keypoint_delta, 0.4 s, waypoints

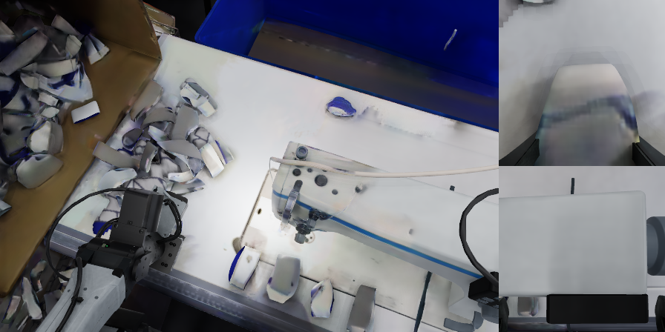R 362 503 104, 16 89 44, 94 0 -35, 98. L -169 789 219, 6 92 39, 93 9 -37, 51. Camera 812, 0 90 43, 100 0 0

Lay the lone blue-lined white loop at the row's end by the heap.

R500500500496500501504500498 L502504501528496493492499509
